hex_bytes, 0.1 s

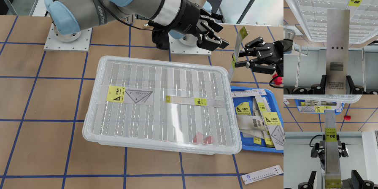R 245 352 394, 91 42 3, -3 0 100, 59. L 343 449 396, -94 34 -1, 1 0 -100, 34. Camera 830, 5 87 49, 100 -6 0

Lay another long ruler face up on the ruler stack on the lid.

7FF7FD889800800800524800800800800800800BD6
